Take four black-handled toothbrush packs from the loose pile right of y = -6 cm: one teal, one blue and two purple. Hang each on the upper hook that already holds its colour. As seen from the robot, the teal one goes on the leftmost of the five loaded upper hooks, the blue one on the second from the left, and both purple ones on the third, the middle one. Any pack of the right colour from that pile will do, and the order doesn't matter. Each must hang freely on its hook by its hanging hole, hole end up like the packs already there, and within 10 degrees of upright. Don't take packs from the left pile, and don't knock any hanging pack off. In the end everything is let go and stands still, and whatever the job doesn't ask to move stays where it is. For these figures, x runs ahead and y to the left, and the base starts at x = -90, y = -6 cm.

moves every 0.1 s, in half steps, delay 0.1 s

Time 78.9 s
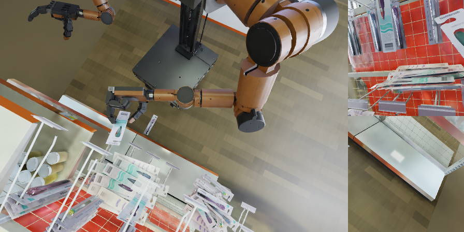C580 R324721424468571437587495450150e383673494 L446682278485533407415448495046e582670300 E524529

L581544470489500498500e566524603
L597542460488496501500e567512605
L613540456485494499500e567502603
L625532457481492498500e564492600
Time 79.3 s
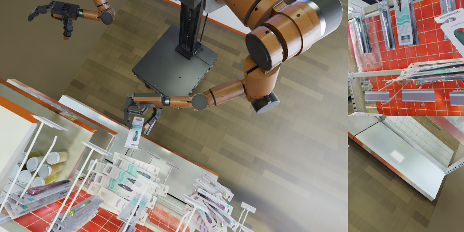C580 R324721424468571437587495450150e383673494 L464691272485525404415447500045e596674321 E524529

L634524459479490497500e560484594
L634518465476492496500e552478586
L627510473476492494500e545476575
L615502482480492493500e538474563
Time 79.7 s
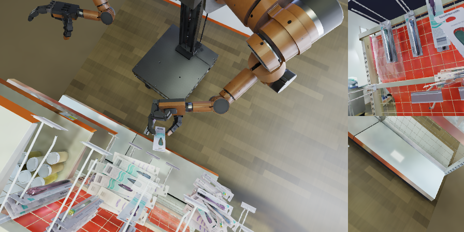C580 R324721424468571437587495450150e383673494 L491694264490507401414450505045e607671340 E524529

L596498487482496494500e528476549
L570498493486498495500e519482535
L542498496493498496500e511488520
L516498498e504494507
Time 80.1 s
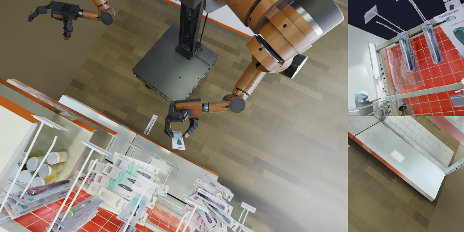C580 R324721424468571437587495450150e383673494 L509694262493495400412454508045e613667350 E524529

hold
hold
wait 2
L505506495e501502496
L518520481497506497500e510504473
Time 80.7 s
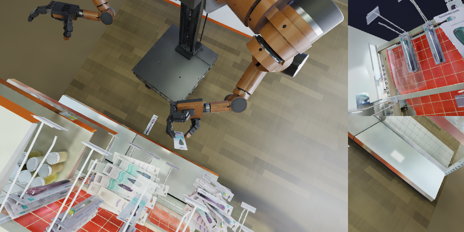C580 R324721424468571437587495450150e383673494 L511694262493494400411455508045e614667350 E524529

L539534458494510493500e525506442
L559536428492512492500e533504418
L573522402489514490500e536498394
L582494373484512494500e537490380
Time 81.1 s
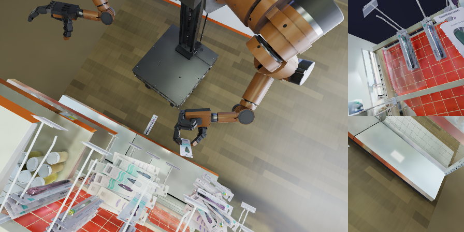C580 R324721424468571437587495450150e383673494 L521701250485490402410460518045e619667336 E524529

L586458354481508496500e530482369
L582420346478506501500e522472369
L571390351472506505500e510466374
L555372371473506507500e502462388
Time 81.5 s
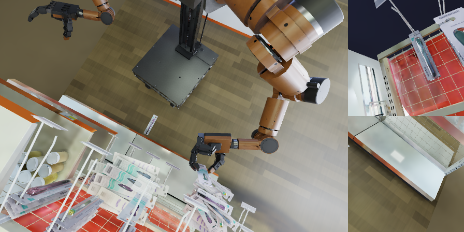C580 R324721424468571437587495450150e383673494 L539689219479475405411464529045e625663310 E524529

L544370395476504510500e497462404
L529392425480502509500e495468429
L513436460489502505500e496480460
L504474485e498492484
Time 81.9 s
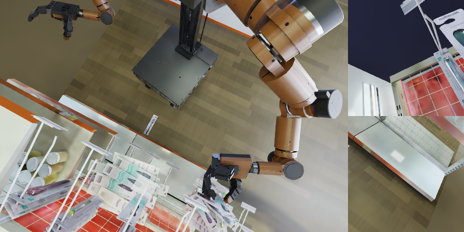C580 R324721424468571437587495450150e383673494 L547665200478459412415464538045e625656292 E524529

L501494496
hold
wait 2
L507490496
L515482492
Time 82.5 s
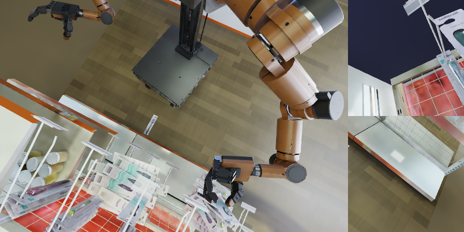C580 R324721424468571437587495450150e383673494 L548663198478458412415464538045e625655290 E524529

L513484493502500500500
L513482493
L515478492502500500500e492504494
L511482493e488506495
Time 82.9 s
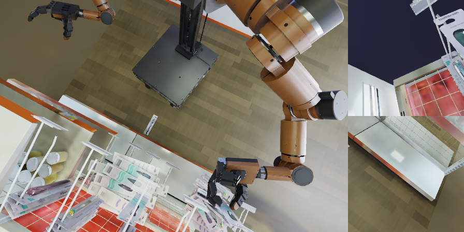C580 R324721424468571437587495450150e383673494 L551659197478459411415464538045e626653289 E524529

L507478496504500499500
L504474501506500499500
L502478501504500499500
L503480503504500499500
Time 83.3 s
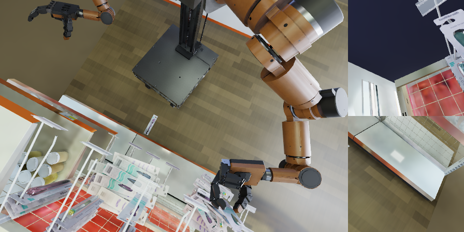C580 R324721424468571437587495450150e383673494 L552654196478462410415463537045e626653288 E524529

L501474506506500499500
L501476504
L500488502
hold
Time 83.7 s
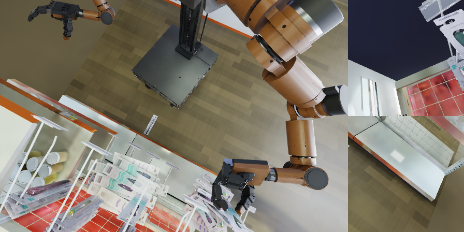C580 R324721424468571437587495450150e383673494 L552650197477465409415462536045e628652289 E524529

hold
hold
L497496497
L496492493
L494490493
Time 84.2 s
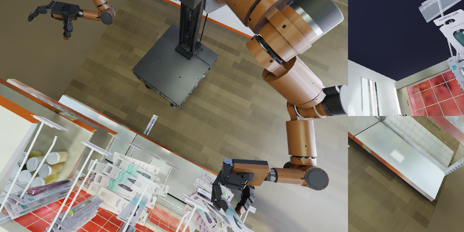C580 R324721424468571437587495450150e383673494 L552649196477465409414462536045e628651288 E524529

L492492494
L492496494
L494498493
L492500494
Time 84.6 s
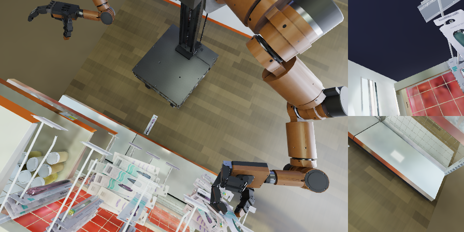C580 R324721424468571437587495450150e383673494 L551648195477465409415462536045e628651287 E524529

L490502494
L488502493
L487504491
L486504487498500500500
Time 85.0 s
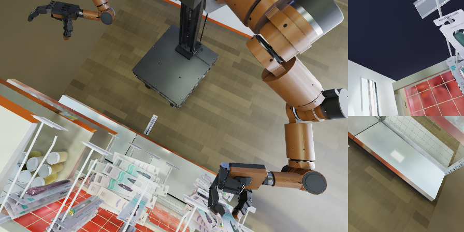C580 R324721424468571437587495450150e383673494 L549648193477465409414462536045e626651285 E524529

L486504485494500501500
L489504490
L491502490498500500500
L491502488496500501500
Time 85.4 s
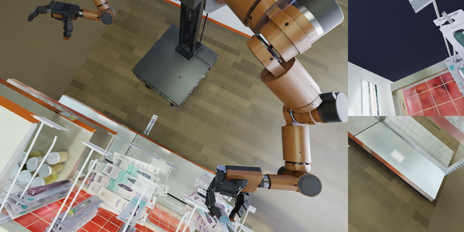C580 R324721424468571437587495450150e383673494 L546649191478463410415463537045e623651283 E524529

L489502490
L492502492498500500500
L494500491
L496500491498500500500
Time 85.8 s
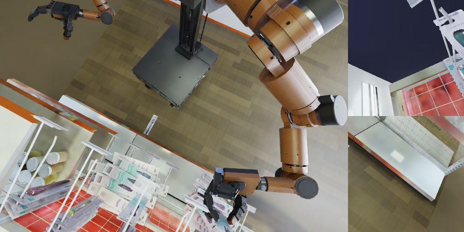C580 R324721424468571437587495450150e383673494 L544650188478461411415463537045e621651281 E524529

L496500491e482506492
L494500491498500500500e480506493
L496498493
L497500495498500500500
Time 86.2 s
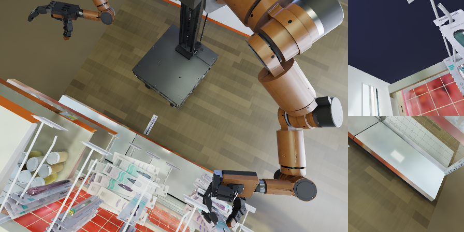C580 R324721424468571437587495450150e383673494 L544650187478459411415463538045e618652279 E524529

L497500495
L497500495
L497500495
L497500497498500500500
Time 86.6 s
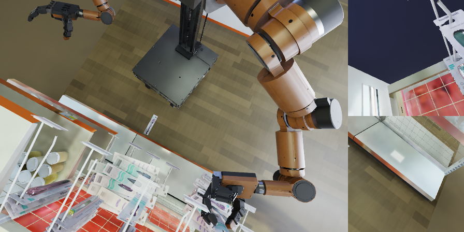C580 R324721424468571437587495450150e383673494 L543650185478458412415464538045e617652278 E524529

L497500497
L497500497
L497498497
L499500496498500500500
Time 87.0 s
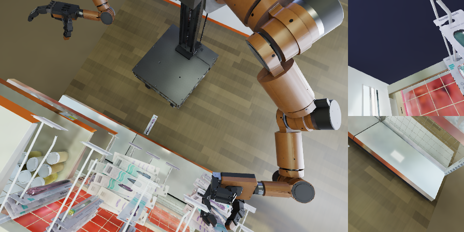C580 R324721424468571437587495450150e383673494 L542650185479458412415464538045e616651277 E524529

L499500496
L497500495
L497500495
L497498497498500500500
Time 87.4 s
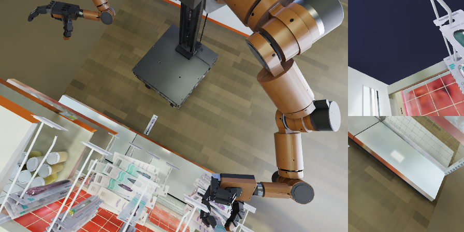C580 R324721424468571437587495450150e383673494 L542650183479457412415464538045e615651276 E524529

L497498497
hold
hold
hold
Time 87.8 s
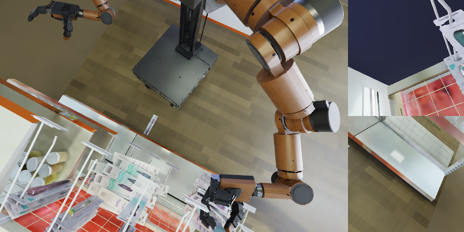C580 R324721424468571437587495450150e383673494 L542650183479456413415464539045e614651276 E524529

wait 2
L500500500500500500540
L500500500500500500540
L500500500500500500512
hold
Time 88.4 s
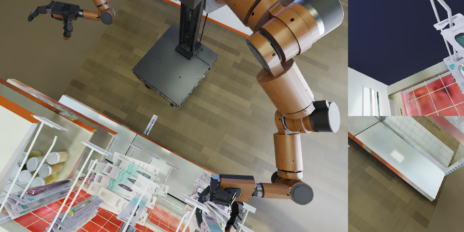C580 R324721424468571437587495450150e383673494 L542650183479456413415464539085e614651276 E524529

hold
hold
hold
hold
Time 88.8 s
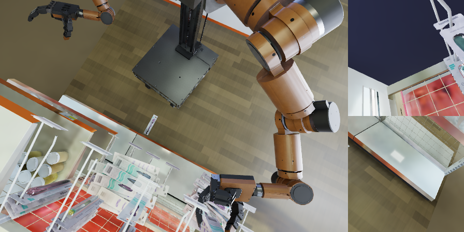C580 R324721424468571437587495450150e383673494 L542650183479456413415464539085e614651276 E524529

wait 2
L512514522e513510519
L535538566e540530564
L542540572e545530573
L525520535e522512538
